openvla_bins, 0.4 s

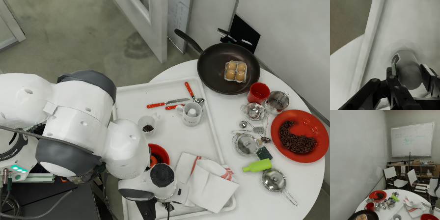R -7 346 1149, 0 46 89, -47 -78 41, 39. Camera 1252, 0 -46 -89

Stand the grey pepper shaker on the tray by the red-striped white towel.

162 75 127 128 132 136 1
